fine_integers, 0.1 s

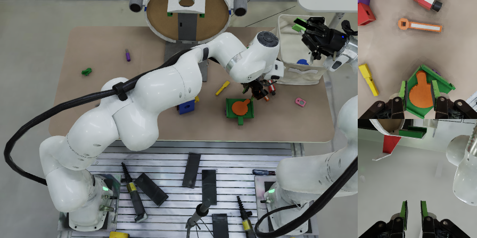R 476 -359 371, 27 92 28, -95 30 -8, 22. L 367 -246 87, 0 -4 -100, -79 -61 2, 40. Camera -245 18 1165, 42 2 -91, 2 -100 -1
47647,-35918,37073,-8568,10529,10270,2239,36711,-24638,8673,27903,-13664,324,3985

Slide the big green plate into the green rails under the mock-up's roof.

47643,-35926,37070,-8576,10540,10283,2269,37985,-25432,8058,26254,-15513,466,4218
